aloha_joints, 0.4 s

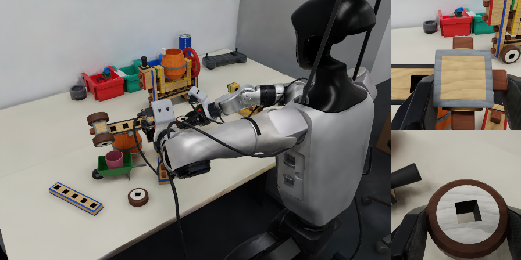R joints -68 -14 57 30 67 26 -16, 411 86 50, 66 56 -50, 61 -79 -8, 51. L joints -36 99 -76 -22 -77 -45 19, 332 238 157, 98 -20 -7, -20 -98 -4, 42. Camera -325 574 625, 67 -49 -57, -59 -81 0
[-0.634, 1.719, -1.330, -0.377, -1.344, -0.777, 0.325, 0.51, -1.195, -0.248, 0.993, 0.520, 1.173, 0.452, -0.274, 0.62]

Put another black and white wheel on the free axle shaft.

[-0.728, 1.545, -1.298, -0.306, -1.078, -0.711, 0.257, 0.00, -1.239, -0.466, 0.673, 0.305, 1.605, 0.711, -0.069, 0.13]
